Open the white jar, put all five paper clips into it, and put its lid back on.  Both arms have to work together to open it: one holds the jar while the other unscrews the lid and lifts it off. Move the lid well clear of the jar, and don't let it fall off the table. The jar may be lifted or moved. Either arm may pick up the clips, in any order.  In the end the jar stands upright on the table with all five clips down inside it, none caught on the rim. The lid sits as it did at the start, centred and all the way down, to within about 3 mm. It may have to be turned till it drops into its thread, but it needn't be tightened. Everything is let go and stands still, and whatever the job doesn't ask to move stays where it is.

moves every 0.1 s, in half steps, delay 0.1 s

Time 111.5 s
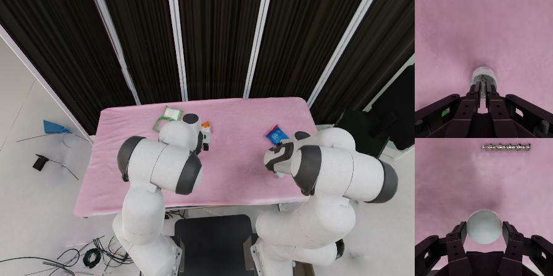C557 R597772376500600500600500501051e579620308 L482771400501600500495500400007e470628318

L500498496
L500500496
L500500496
L500504494
L500506494
L500506496
L500506496
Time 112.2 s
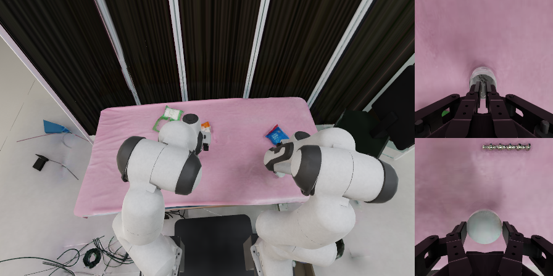C557 R597772376500600500600500501051e579620308 L482772400501600500495500400007e470628318

L500504498500498500514
L500504500500498500508
L490496495500500500508
L480490493
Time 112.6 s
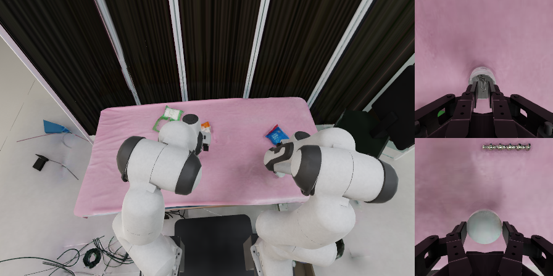C557 R597772376500600500600500501051e579620308 L482772399501600500495500400016e469628317

L435478477500508500500
L394468460500516500500
L355466444500522498500
L335468433500524496500
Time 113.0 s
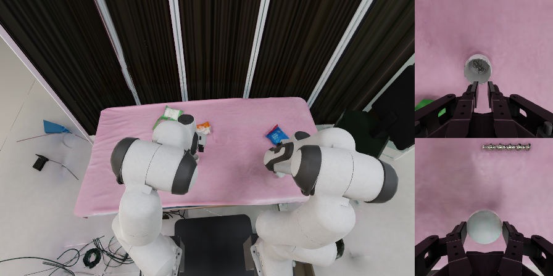C557 R597772376500600500600500501051e579620308 L473770397499600500490500401015e465626316

L337490429500524496517
L349510430500524496517
L373540439502522496516
L389564448500520498500
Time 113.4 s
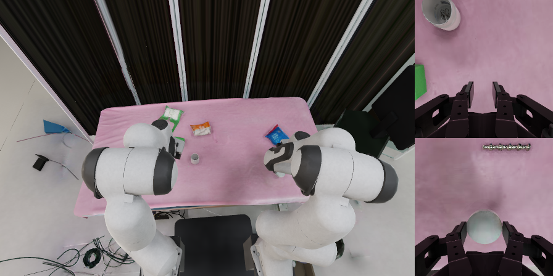C557 R597771376500600500600500501051e579620308 L448769388500600500477500403030e454622311

L414574461500514500500
L429580474500510502500
L451572487498506504500
L466564494
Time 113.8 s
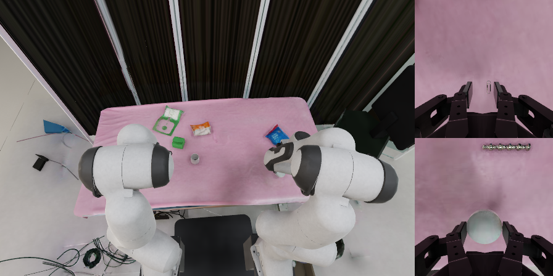C557 R597771376500600500600500501051e579620308 L434776381502600501468502405032e452623314

L480550503
L487536511
L493528516
L493524516
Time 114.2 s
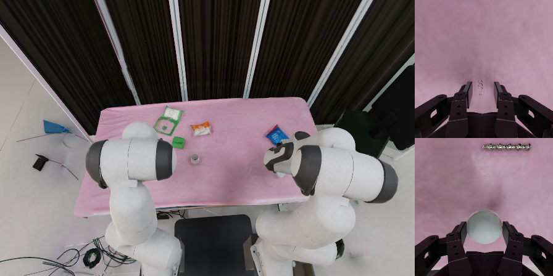C557 R597771376500600500600500501051e579620308 L432782379501600500467500406032e452626320

L493522514
L493524512
L494524508
L494524506
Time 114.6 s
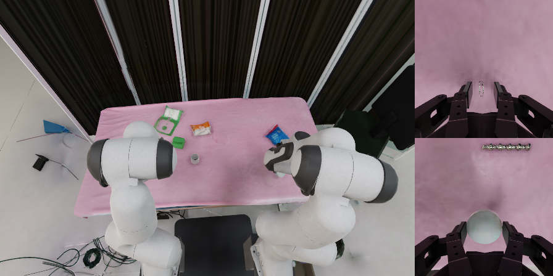C557 R597771376500600500600500501051e579620308 L432783379501600500466501406032e453627321

L494522506
L494520508
L494518508
L494518508
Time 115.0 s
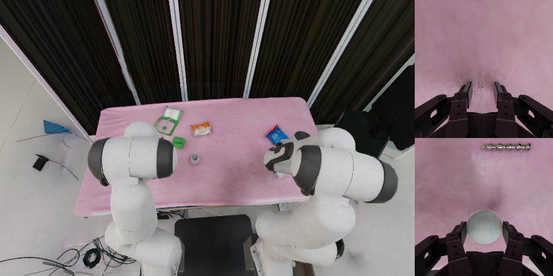C557 R597771376500600500600500501051e579620308 L432784379501600500466500406032e453627322

L491518510
L491518510
L492518508
L493516510
L493516510
L493516510
L493516510
L493516510
L494516508
L496514508
L500510506
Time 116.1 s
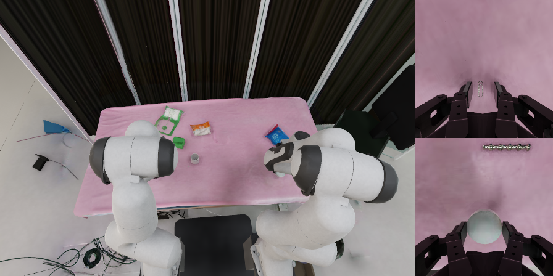C557 R597771376500600500600500501051e579620308 L431785379501600500468500405032e453628323

L500508504
L500508504
L500508504
L500508504
L500508504
L500508504
L500508504
L500508504
L500508504
L500508504
L500506504500502500468
L500504504500502500468
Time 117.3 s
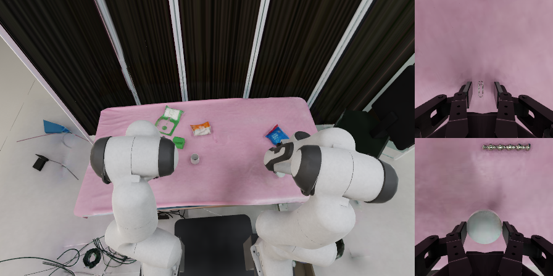C557 R597771376500600500600500501051e579620308 L431785379501600500468500405032e453628324

L500504504500502500469
L503500512502504502483e506502504
L505492512500502502493
L502486504500500502493
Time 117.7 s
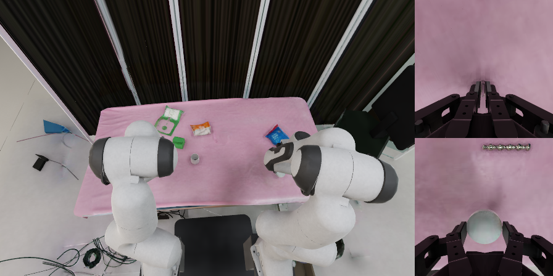C557 R597771376500600500600500501051e579620308 L431785379501600500468501405007e453628323

L510460505500500500493
L522436507
L569418522
L616404532
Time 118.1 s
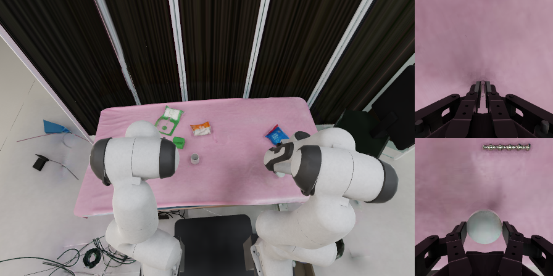C557 R597771376500600500600500501051e579620308 L430782381498600501466500406007e454627321

L658412540498496494493
L678426543498498494493
L670448541
L656468540
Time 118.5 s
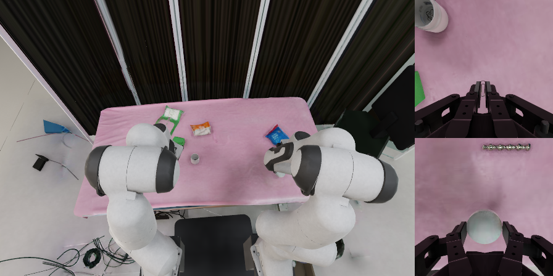C557 R597771376500600500600500501051e579620308 L452771389501600502466502406007e456623312

L630482537496498502493
L610494536494496504493
L583502530494496506493
L565506525494494506493
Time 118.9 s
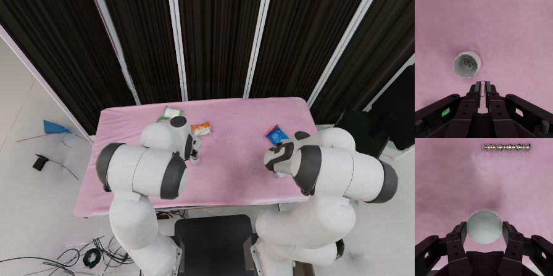C557 R597771376500600500600500501051e579620308 L474767395503600502465503406007e462624312

L543508518496494504493
L530508510496494504493
L516512503496494502493
L510518499496494502493
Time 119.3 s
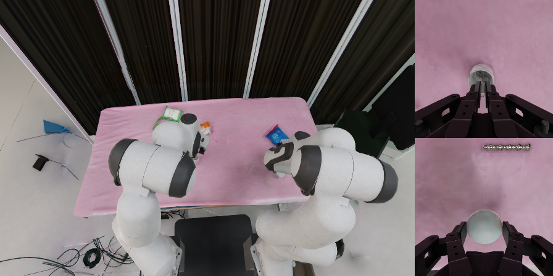C557 R597771376500600500600500501051e579620308 L481768399501600502465502406007e466626315

L506516496496494500493
L504514496496494500493
L502508498
hold
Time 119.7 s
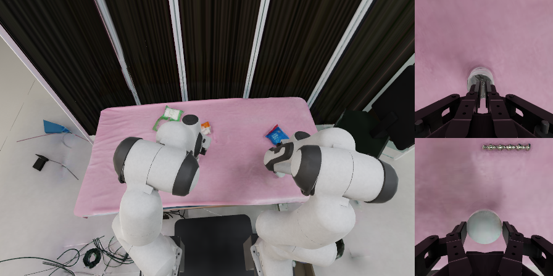C557 R597771376500600500600500501051e579620308 L482771398501600500466501406007e468627317

hold
hold
hold
hold
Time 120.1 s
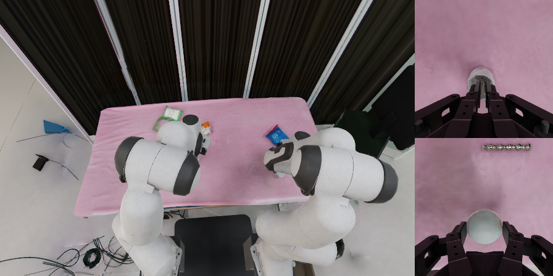C557 R597771376500600500600500501051e579620308 L482771399501600500467501406007e469628317

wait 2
L500502500
L500506502
R490494501 L500506504
R480488503 L500506504
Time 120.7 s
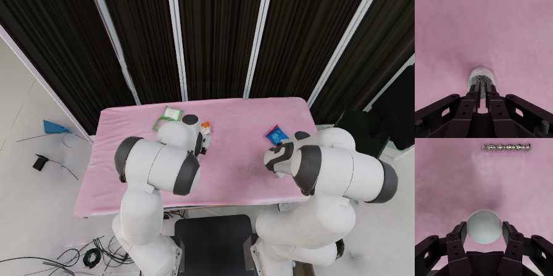C557 R597771376500600500600500501051e578620308 L482771399501600500467501405007e469628317

R433476515 L500506502500500502514
R389466522 L502504500500500500508
R340466530 L500496500500500500508
R308470532 L498488500
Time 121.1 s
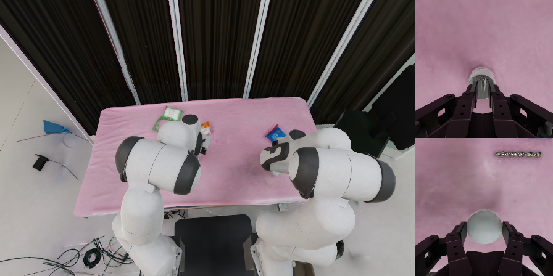C557 R588770379500600501600500503051e576619307 L482772399501600500468501405016e469628317

R298478533 L468472492
R298486535496504500490 L441456483
R306492538494504500490 L386450468
R310500542494504500490 L344448450
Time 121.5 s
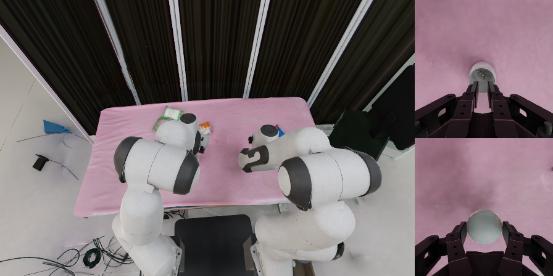C557 R558766383500600503600500503051e569619306 L478770400501600500470500405015e467627317

R309510546492504500490 L317458432500506500500
R307516548492504500490 L310468420498508498500
R307522548492502500490 L322476421500508498540
R307524550492502500490 L336484425500508496540
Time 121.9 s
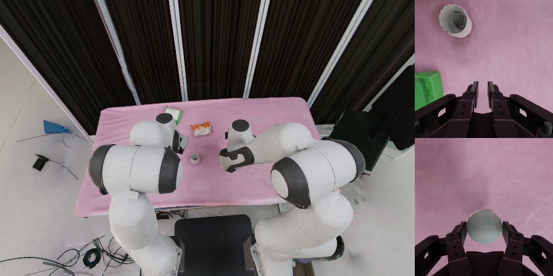C557 R530763389500600503600500502051e565621311 L450766395499600499471499404016e456623312

R319524549492502500490 L359488435502508498540
R329524547492504498490 L375492443504510498540
R354524542492504496490 L400492455504510500540
R372522541494504496490 L420494462504510500532
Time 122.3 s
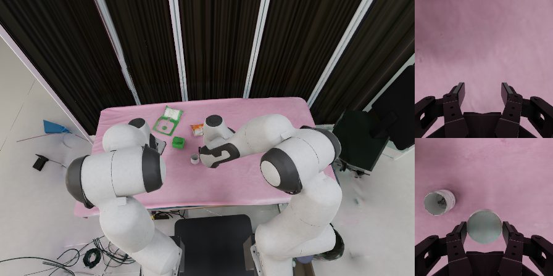C557 R502764394498600502600502502051e560627322 L426765387501600498471499404059e447621308

R400522535494504494490 L445494471504510500520
R420522532496502494490 L463494476504510500508
R448522527496502492490 L481496481504508500500
R467522522498502492490 L493496484504508500500
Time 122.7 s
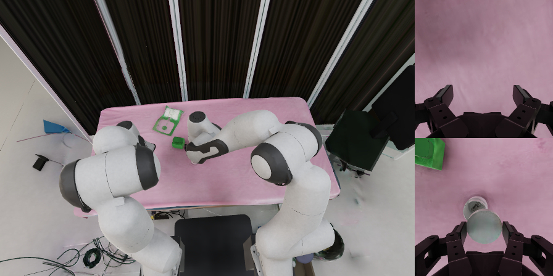C557 R486764397497600500600503502051e555632330 L416765384501600498471499404085e444620307

R483526517498504492490 L501496486504508500500
R493530514498504492490 L503496486504508500500
R499530510498504492490 L503496486504508500500
R501528510500502492490 L503496486504508500500
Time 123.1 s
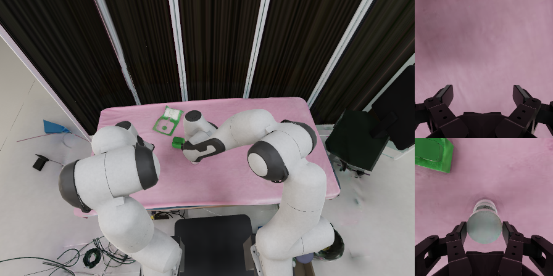C557 R483765398496600499600504502051e553634332 L415765384501600498471499404085e444620307

R501524510500502492490 L503496486504508500500
R499520510500502492490 L503496486504508500500
R497516510500502492490 L505496486504506500500
R497516510500502492490 L505494490
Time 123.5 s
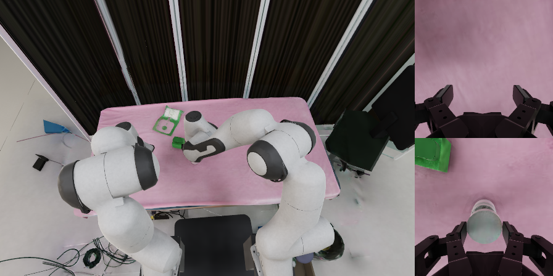C557 R483767398497600499600503502051e553635333 L415765383500600499469499405085e444620307

R499516510500502492490 L504494494
R499518510500502492490 L502494498
R501518510500504492490 L502496500
R501518510500502492490
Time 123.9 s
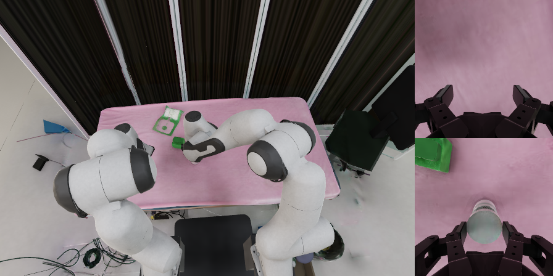C557 R483766399497600499600503502051e553635333 L415764382501600500468501405085e443620305

R500518508500502492490
R500518508500502492490
R500518508500502492490
R500518508500502492490
R499516510500502492490
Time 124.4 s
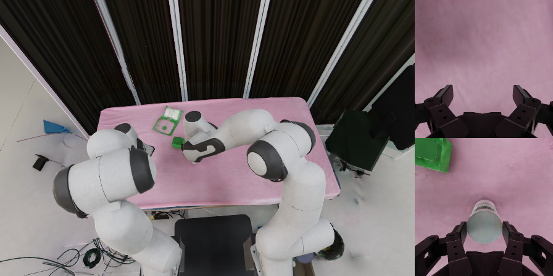C557 R483767399497600499600503502051e553635333 L416764382501600500467500405085e442620304

R500516508500502494490
R498510506
R500506504
R502502504
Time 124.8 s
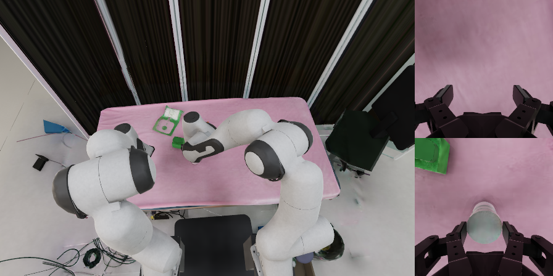C557 R483768399499600499600501502051e552636334 L416764382501600500467501406085e442620304

R502502504
R502502504
hold
hold
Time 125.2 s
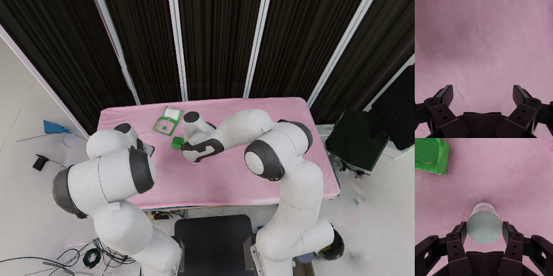C557 R483768400499600500600501501051e552636334 L416764382501600500468501405085e442620304

hold
hold
hold
hold
hold
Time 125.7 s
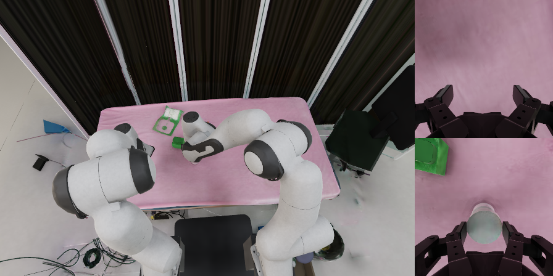C557 R483769400500600499600500501051e551636335 L416764382501600500468501405085e442620304

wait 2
R500500498
R498502500
R498510500
R496516500
R496520500
R496524500
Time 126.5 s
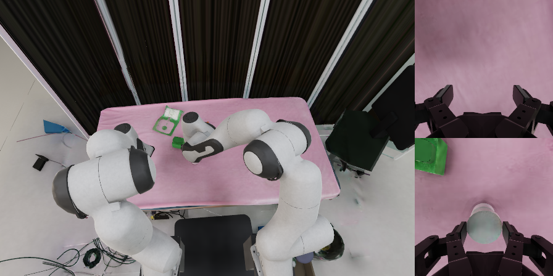C557 R483770400500600499600500501051e551637335 L416764382501600500468501405085e442620304

R496524502
R496524502
R496522504
R494518504
